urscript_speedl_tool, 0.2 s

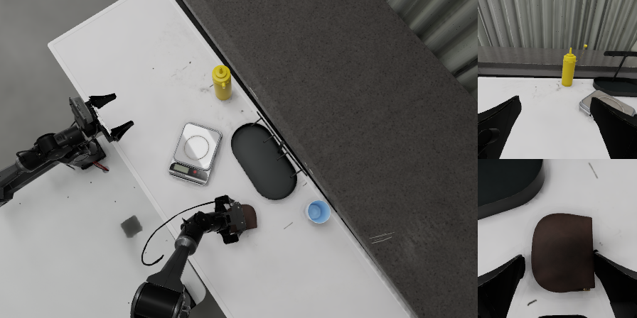R -12 1071 -12, 49 86 11, 24 -1 -97, 100. L -366 921 316, 82 17 55, 56 0 -83, 100. Camera 1096, 0 98 17, 100 0 0

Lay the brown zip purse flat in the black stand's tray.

speedl(in_tool([0.002, -0.001, 0.001, 0.00, 0.00, 0.00]), a=5) # right
rq_move(0) # right
speedl(in_tool([0.000, 0.000, 0.000, 0.00, 0.00, 0.00]), a=5) # left
rq_move(0) # left
